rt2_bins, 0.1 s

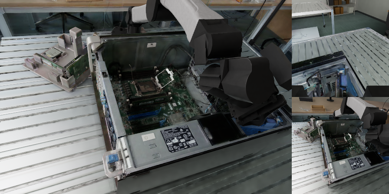R 424 433 162, -21 91 -35, 98 22 -1, 31. Camera 746 186 497, -65 -6 -76, -25 96 15

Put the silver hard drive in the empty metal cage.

0 128 126 132 129 127 127 94
